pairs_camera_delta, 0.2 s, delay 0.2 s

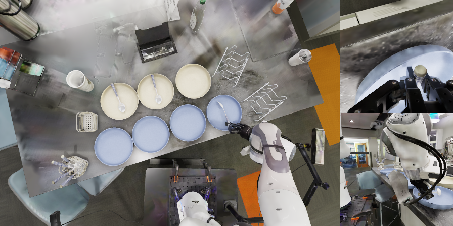R 339 64 969, -49 -30 82, -87 14 -46, 15. Camera 988, 6 -9 -99

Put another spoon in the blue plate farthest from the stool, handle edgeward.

position x=+0 y=+0 z=+0 rotation rx=-0.1 ry=-0.1 rz=-0.1 grip=+16
